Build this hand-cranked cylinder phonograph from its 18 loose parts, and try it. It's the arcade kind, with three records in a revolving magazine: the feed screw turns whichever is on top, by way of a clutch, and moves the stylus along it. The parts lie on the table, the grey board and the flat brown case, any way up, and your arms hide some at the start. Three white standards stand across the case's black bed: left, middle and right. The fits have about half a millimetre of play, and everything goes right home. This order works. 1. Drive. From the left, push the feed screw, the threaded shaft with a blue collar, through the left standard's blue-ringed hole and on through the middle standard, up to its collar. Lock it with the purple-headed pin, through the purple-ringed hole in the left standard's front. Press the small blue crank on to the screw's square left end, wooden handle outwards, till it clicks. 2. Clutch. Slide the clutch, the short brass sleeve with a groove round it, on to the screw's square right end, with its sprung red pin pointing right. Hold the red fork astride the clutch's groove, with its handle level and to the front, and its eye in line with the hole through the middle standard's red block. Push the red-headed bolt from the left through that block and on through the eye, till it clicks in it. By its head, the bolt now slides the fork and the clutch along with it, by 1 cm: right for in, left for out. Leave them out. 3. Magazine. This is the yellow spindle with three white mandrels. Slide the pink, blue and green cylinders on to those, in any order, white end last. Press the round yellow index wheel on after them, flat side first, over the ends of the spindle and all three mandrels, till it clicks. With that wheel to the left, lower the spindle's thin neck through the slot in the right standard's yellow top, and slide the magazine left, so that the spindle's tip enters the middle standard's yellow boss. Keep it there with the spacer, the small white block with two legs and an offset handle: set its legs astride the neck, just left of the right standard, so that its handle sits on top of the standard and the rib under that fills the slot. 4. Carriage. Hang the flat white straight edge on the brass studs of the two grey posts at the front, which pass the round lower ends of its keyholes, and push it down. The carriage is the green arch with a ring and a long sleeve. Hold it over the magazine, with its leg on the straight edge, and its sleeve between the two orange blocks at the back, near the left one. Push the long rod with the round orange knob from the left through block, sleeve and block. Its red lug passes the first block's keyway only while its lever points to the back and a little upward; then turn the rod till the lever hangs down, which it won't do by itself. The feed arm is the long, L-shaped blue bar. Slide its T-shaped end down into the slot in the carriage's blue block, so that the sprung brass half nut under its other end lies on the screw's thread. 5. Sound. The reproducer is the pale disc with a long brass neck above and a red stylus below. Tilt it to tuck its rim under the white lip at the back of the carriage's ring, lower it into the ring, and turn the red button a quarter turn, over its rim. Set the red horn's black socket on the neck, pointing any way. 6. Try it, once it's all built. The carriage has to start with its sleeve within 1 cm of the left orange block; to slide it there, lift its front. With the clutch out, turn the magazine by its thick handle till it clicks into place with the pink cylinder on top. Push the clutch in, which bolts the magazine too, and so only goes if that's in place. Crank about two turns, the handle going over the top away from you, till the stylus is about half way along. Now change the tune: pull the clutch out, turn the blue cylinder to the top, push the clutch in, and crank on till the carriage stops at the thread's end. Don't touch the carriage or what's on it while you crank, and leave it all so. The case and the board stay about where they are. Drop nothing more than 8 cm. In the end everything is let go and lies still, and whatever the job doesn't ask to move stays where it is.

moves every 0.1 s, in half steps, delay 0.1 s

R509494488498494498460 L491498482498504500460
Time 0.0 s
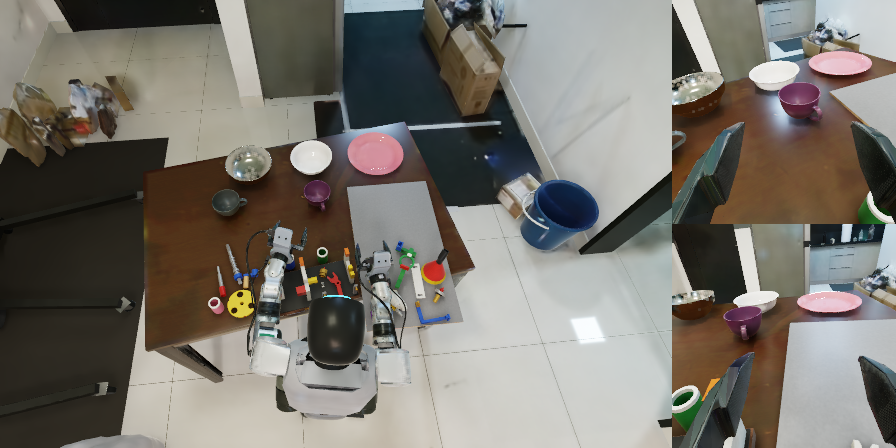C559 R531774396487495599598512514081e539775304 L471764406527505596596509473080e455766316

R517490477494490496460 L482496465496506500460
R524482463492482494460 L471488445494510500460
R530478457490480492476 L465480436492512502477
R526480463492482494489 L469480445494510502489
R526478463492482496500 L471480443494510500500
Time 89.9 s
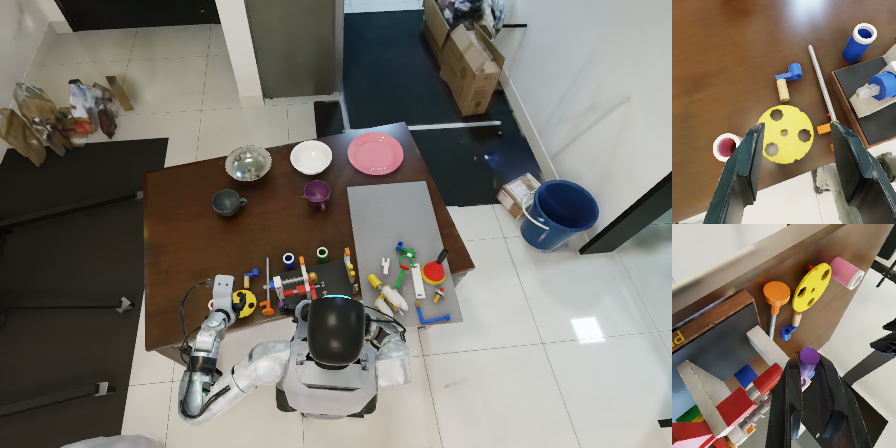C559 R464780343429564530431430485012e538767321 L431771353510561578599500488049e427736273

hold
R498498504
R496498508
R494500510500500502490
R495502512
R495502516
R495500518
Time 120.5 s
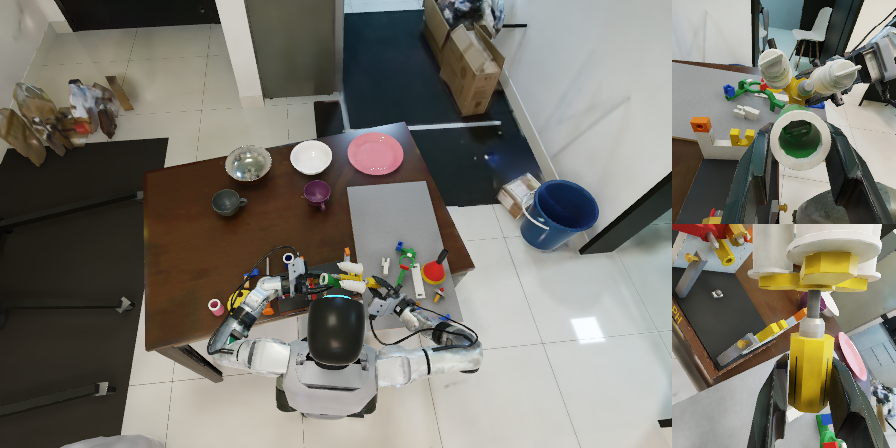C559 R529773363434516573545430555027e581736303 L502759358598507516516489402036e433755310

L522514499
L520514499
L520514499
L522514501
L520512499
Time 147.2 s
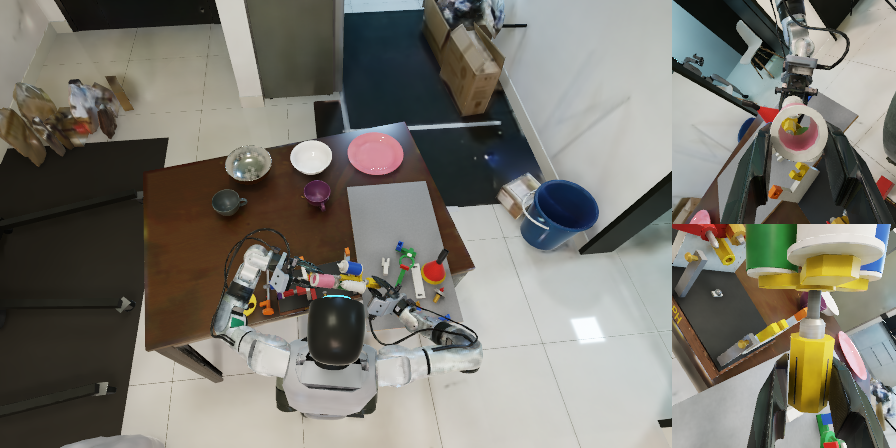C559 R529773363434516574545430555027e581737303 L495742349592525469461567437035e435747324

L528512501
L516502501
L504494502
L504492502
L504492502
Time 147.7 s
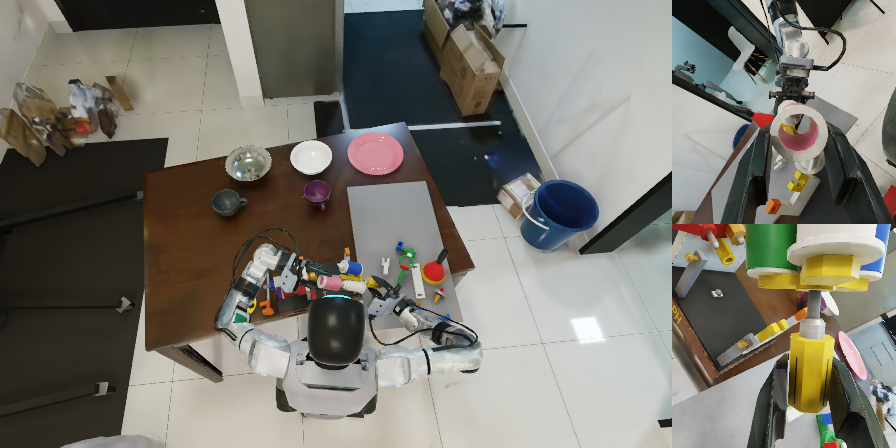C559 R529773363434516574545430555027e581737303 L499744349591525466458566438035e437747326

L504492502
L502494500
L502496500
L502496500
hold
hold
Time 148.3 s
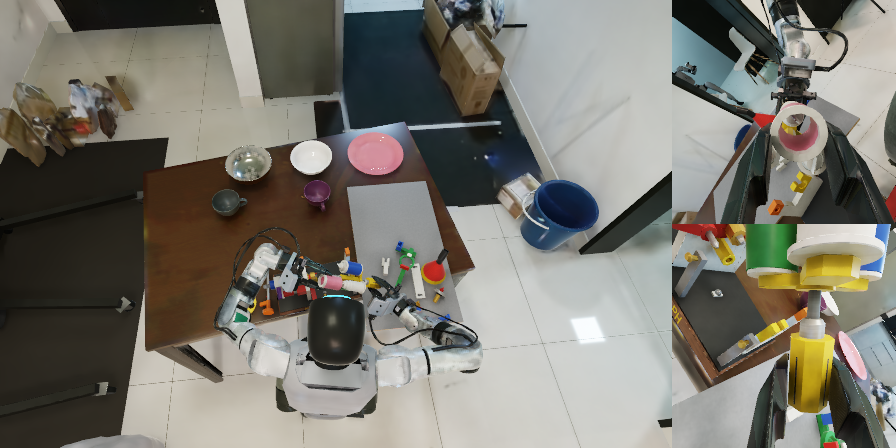C559 R529773363434516574545430555027e581737303 L499744349591524466459567438035e437746327

hold
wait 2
L504502500500498500490
L510504498502496500490
L512506497
L514512495502496506490e490488498
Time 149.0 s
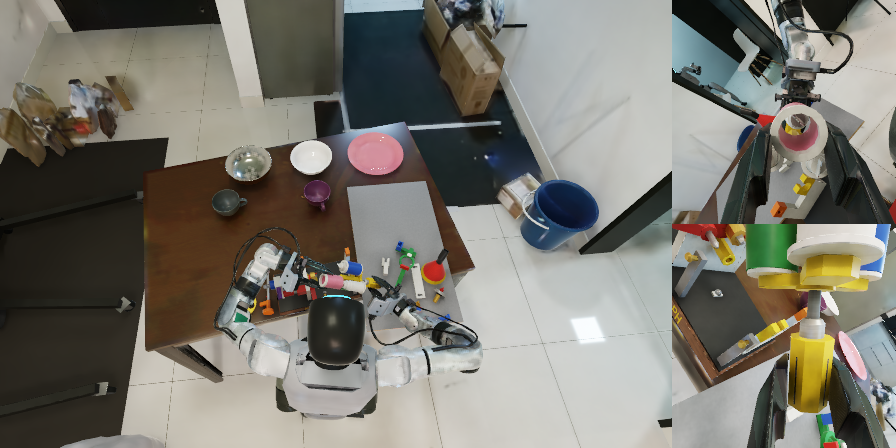C559 R529773363434516574545430555027e581737303 L500743349592523467461568438035e437746327

L514514497e492488500
L516518497
L518516499
L518516501
L516518503
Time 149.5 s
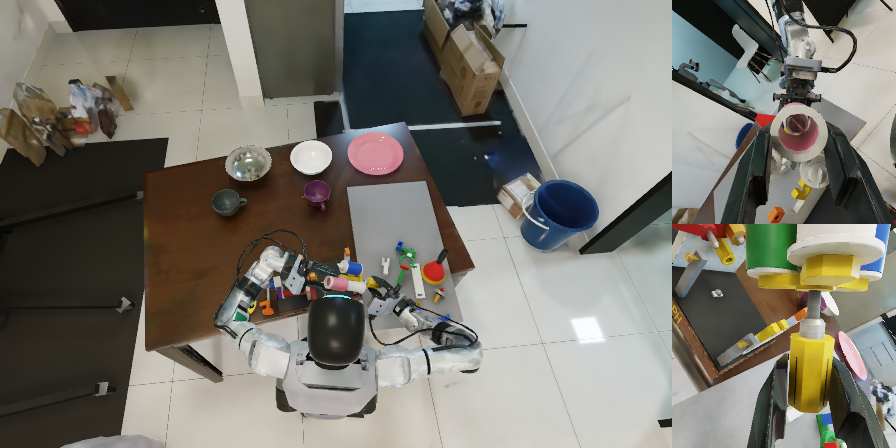C559 R529773363434516574545430555027e581737303 L504745349592524468460567437035e437746327

L516518503
L518518501
L518516501
L516516503e506498508
L518514503e506498508
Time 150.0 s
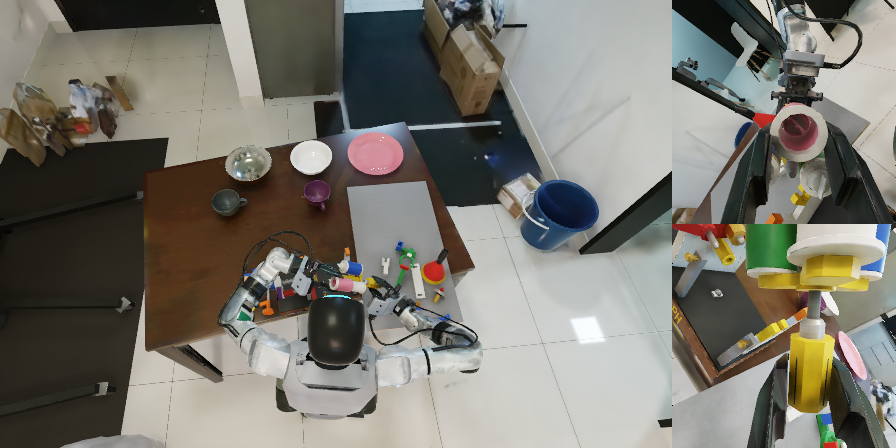C559 R529773363434516574545430555027e581737303 L507748350592525468460567437035e439748328

L518514501
L518514501
L518514501
L518514501
L516514501
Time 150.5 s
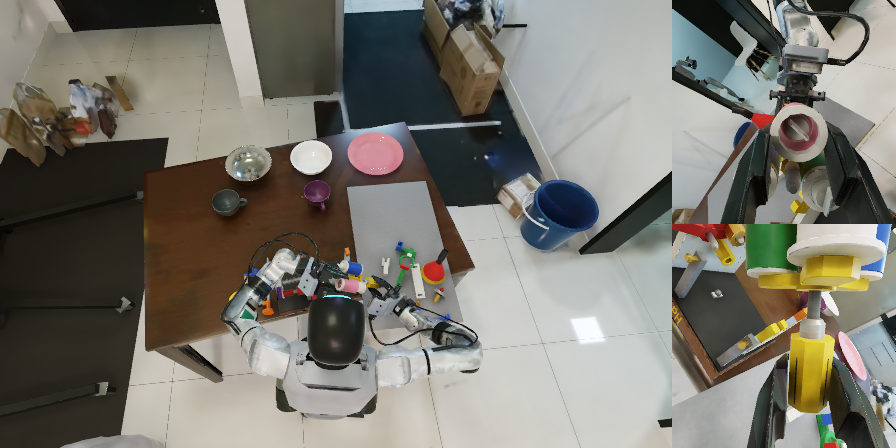C559 R529773363434516574545430555027e581737303 L511751350592525469460566437035e442748330

L516514501
L512510501
L512510501
L512510499
L512508499
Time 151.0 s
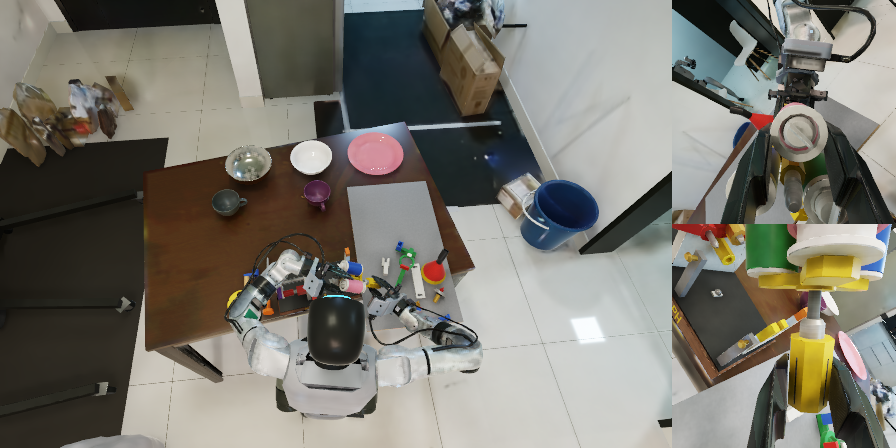C559 R529773363434516574545430555027e581737303 L514753351592525469460566437035e444749330

R498496498500498502490 L508506500
R496494498 L504506498
R496494498 L502504498
R496494498 L502502498
R496494498
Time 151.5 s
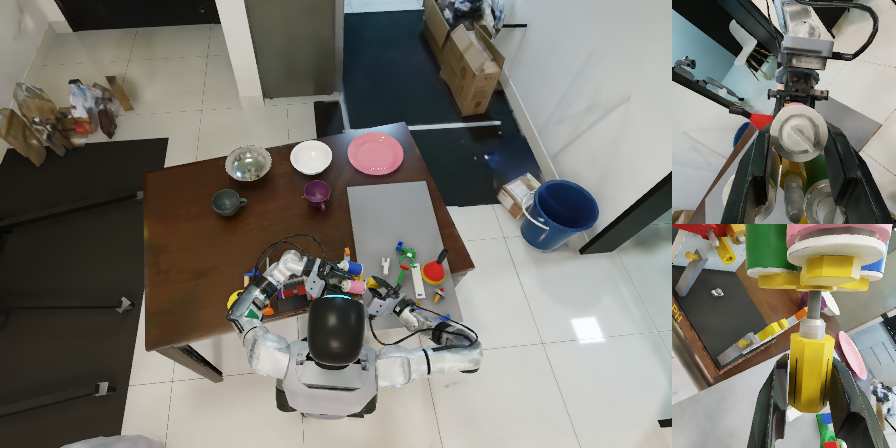C559 R529774363434516574545430555027e581737303 L515754351592525469460567437035e445750331

R496494498
R496496498
R496496498
R496496500
R496496500
R496496500
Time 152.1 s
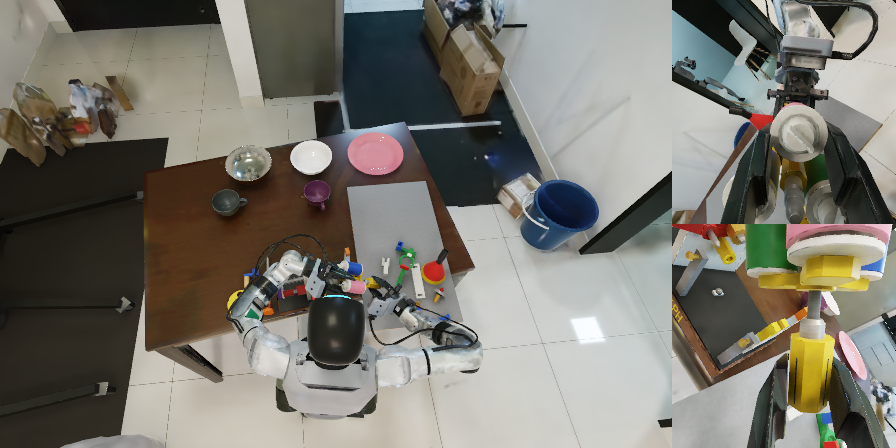C559 R529774363434516574545430555027e581736303 L515754350592525469460567438035e445750331

R496496500
R500498500
R502500500502500500490 L500498498
L500498498500500500517
L500498500500500500517
L498500502500500500512
R504504502 L498502504
R504504502 L498500504
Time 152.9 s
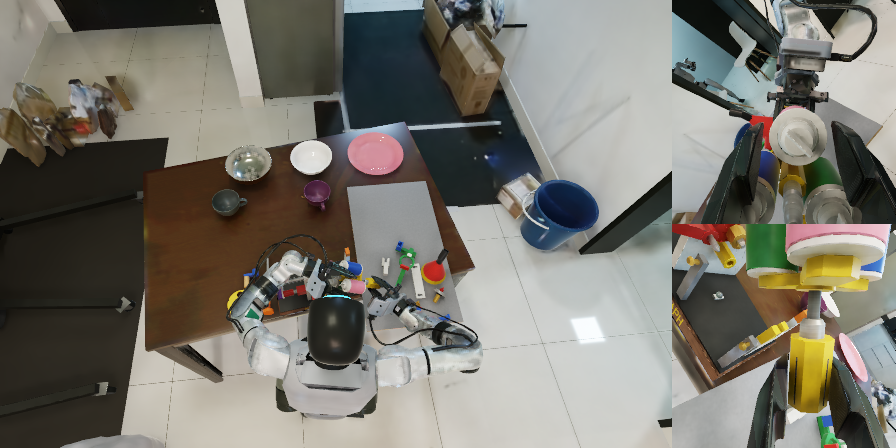C559 R529773363434515573545430556027e581737303 L516754350591525468460568438051e445750331

R504504502
R504504502
R504504502
R504502500
hold
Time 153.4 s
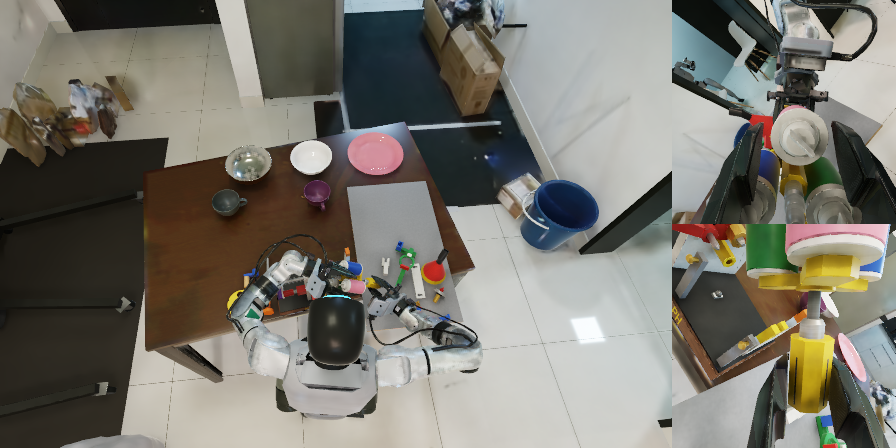C559 R529773363434515573545430555027e581737303 L516754350591525468460567438051e445750331

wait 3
L482496505
L464490510
L444482511490494490465
L436478507479488483465
L436480495467482471479
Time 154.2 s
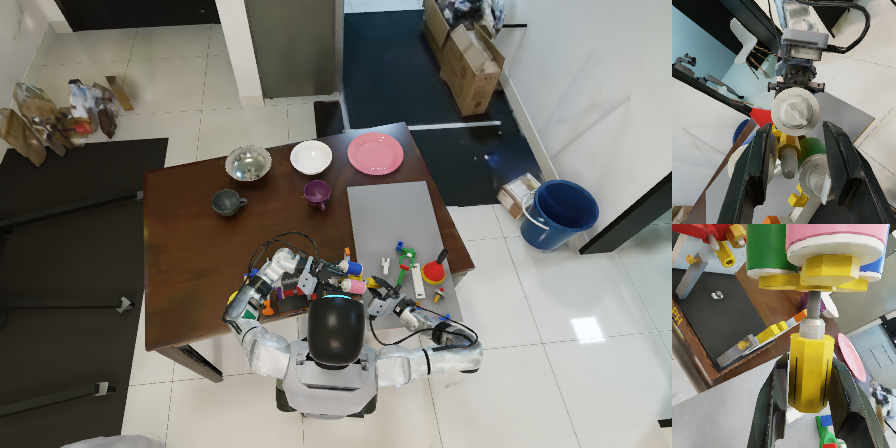C559 R529773363433515573545430555027e581737303 L508753352593523470463565434030e441749328

R504502504 L439484485460478466500
R504500506 L439492477456476460500
R506498508 L439496475456476460500
R502500504 L441498479454474460500
R498502498 L441494483456472458500
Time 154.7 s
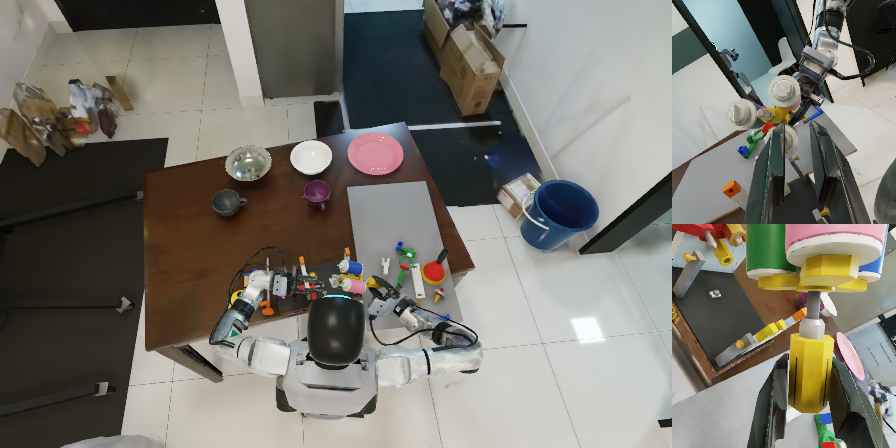C559 R529773363434515574545429554027e581737303 L494753349599491488493543410018e433753313

R496502498 L439498483456470458500
L437502485456470460500
L437506485454470460500
L437510483454472460500
L437516481454472460500
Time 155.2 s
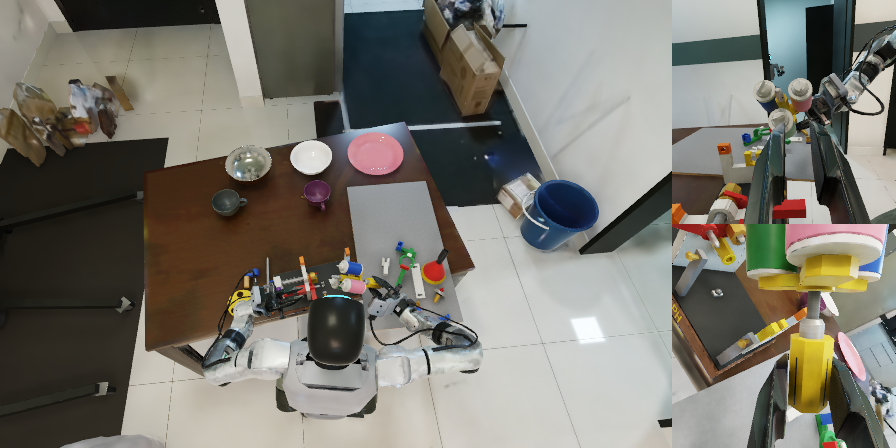C559 R529773363434516574545429555027e581737303 L480755347591464521524504403018e431755296

L439518481454472460500
L439524481452472460500
L437528481452472460500
L437532481450472458500
L437534481450470458500
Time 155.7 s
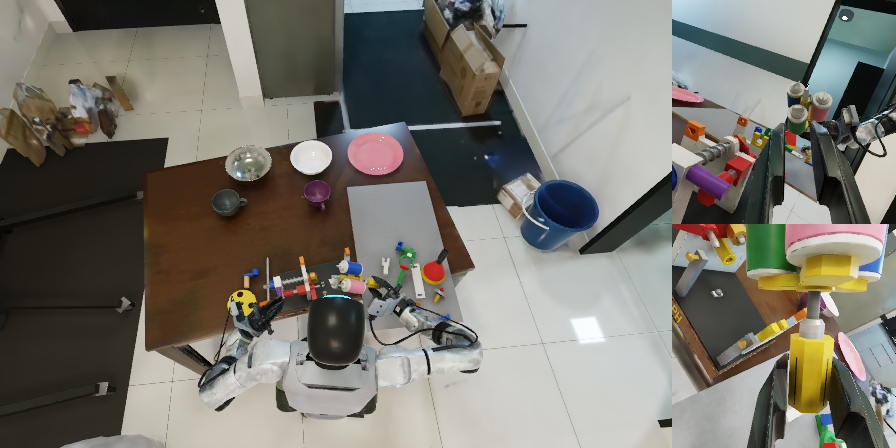C559 R529773363434515574545429555027e581737303 L465760343569454556540460417018e431753283

L439538479450470460500
L439542479450472460500
L437546479448472460500e520484449
L437550477448472460500e522484449
L437552477448472460500
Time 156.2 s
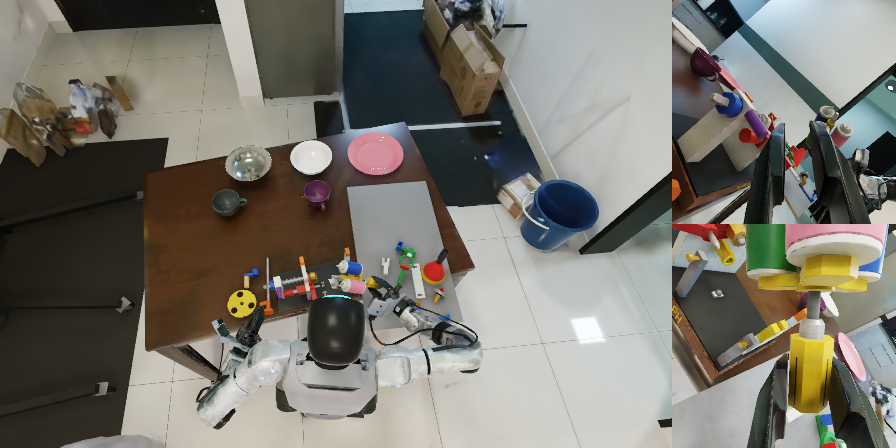C559 R529773363434515573545429555027e581737303 L450769340540464584538423449018e433749273

L437556477448472460500
L437562475446470460500
L437566473444470462500
L437572471446472462500
L437578471446474462500
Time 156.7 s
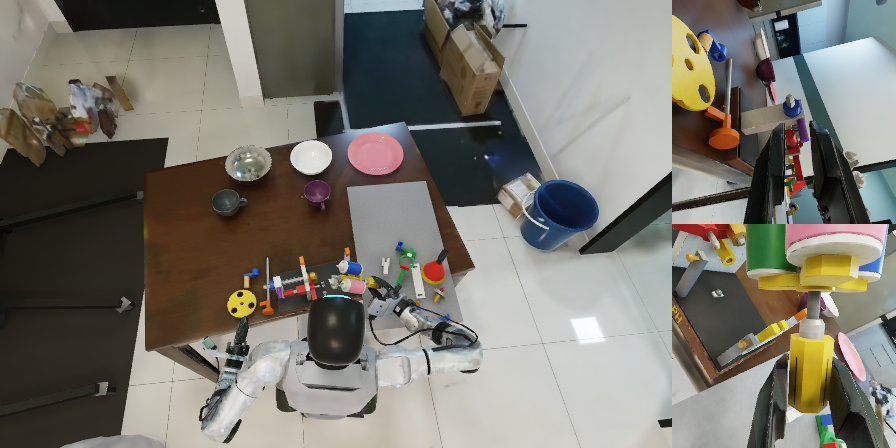C559 R529773363434515573545429555027e581737303 L436781337512491599517402489018e438748266

L451586480459482474500
L465588490469488483500
L482582493480494493500e513542531
L493574488486496497500e519540529
L501550484488500501500
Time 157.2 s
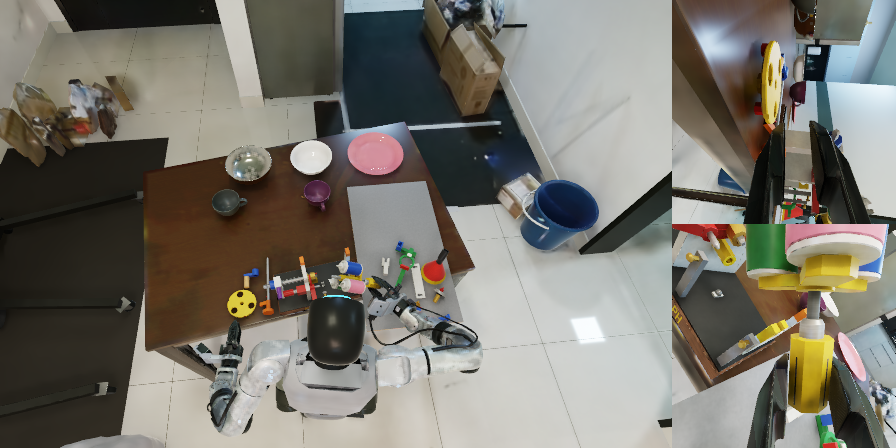C559 R529773363434515573545429555027e581737303 L428795338500509600500400509018e442755269

L499528478490502504500
L501514478492502502500
L503512482492502502500
L503510484494502502500
L503510484494502502500
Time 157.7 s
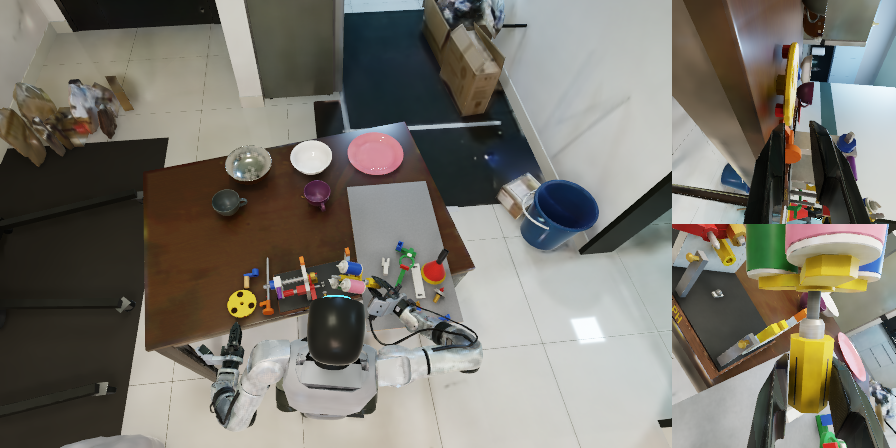C559 R529773363434515573545429555027e581737303 L427800338500512599500401512018e444758272

L503508488
L502506490
L502504494
hold
hold
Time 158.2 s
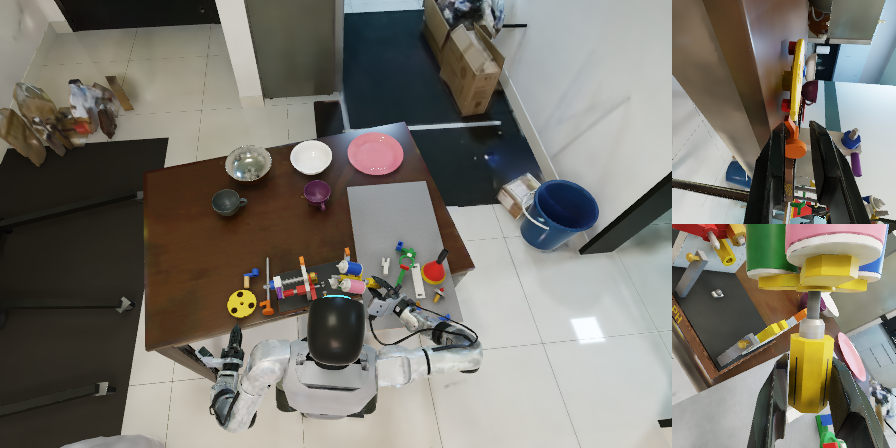C559 R529773363434515573545429555027e581737303 L428801336501514599501401514018e444758271

hold
L501504514
L503506528
L504506538
L504506534e517522517
L503506528e521522515
L501504522
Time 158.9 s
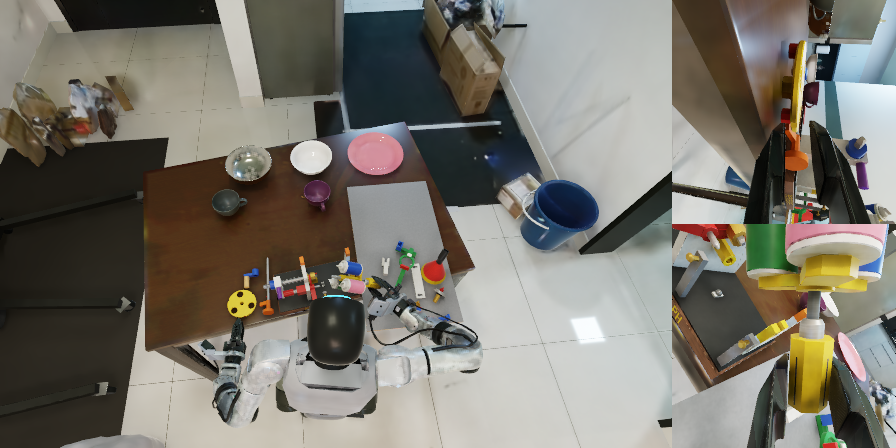C559 R529773363434515573545429555027e581737303 L428802342501513599501401513018e445760274

L497502518
L501502518
L501500520
L501500520
L501500516e515512511
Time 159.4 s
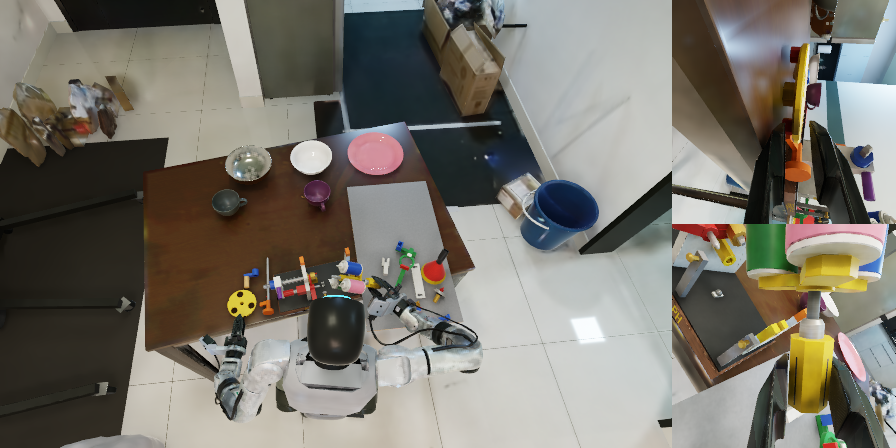C559 R529773363434515573545429555027e581737303 L429803346501514599501401514018e446763277

L500500510e514512507
L500502504
hold
L502502504
L502502504
